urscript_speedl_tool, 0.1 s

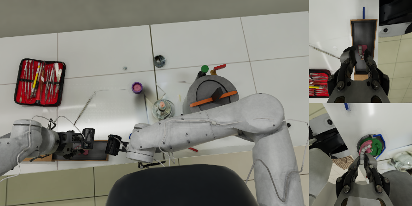R -45 946 74, -7 100 2, 18 -1 98, 11. L -272 925 80, 38 93 0, -1 0 -100, 22. Camera 993, 0 97 26, 100 0 0

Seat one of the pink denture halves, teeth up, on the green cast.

speedl(in_tool([-0.002, -0.001, 0.013, 0.00, 0.00, 0.00]), a=5) # right
rq_move(255) # right
speedl(in_tool([0.000, 0.000, 0.000, 0.00, 0.00, 0.00]), a=5) # left
rq_move(209) # left
